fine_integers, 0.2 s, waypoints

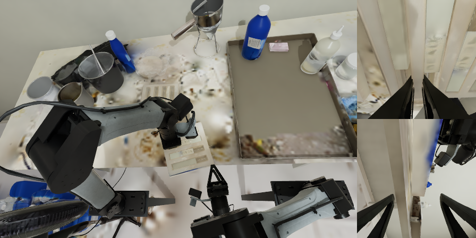R 93 -28 25, 100 8 -3, 3 0 100, 89. L 214 120 49, -1 9 -100, -98 -21 -1, 17. Camera -2 4 695, 43 12 -90, -4 -99 -15
9304,-2794,2476,11922,12937,12491,8867,21406,12034,4869,-23989,19347,985,1744

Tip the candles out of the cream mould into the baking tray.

9233,-2753,2502,11904,12999,12546,8822,22069,7574,6328,-22401,21960,52,0
